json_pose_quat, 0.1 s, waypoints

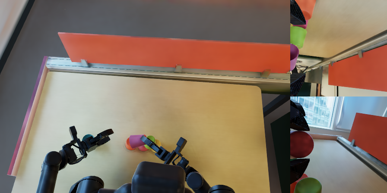R 330 52 245, 60 74 -30, 3 -40 -92, 58. L 347 238 237, 56 -76 -32, 15 -29 95, 95. Camera 16 43 1495, 41 2 -91, 7 -100 1
{"right": {"position": [0.330, 0.052, 0.245], "rotation": [0.525, -0.790, 0.163, -0.273], "gripper": 0.058}, "left": {"position": [0.347, 0.238, 0.237], "rotation": [0.549, 0.778, 0.235, 0.195], "gripper": 0.095}}

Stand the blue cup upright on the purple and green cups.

{"right": {"position": [0.314, 0.066, 0.240], "rotation": [0.480, -0.821, 0.087, -0.297], "gripper": 0.045}, "left": {"position": [0.334, 0.277, 0.217], "rotation": [0.484, 0.816, 0.222, 0.227]}}
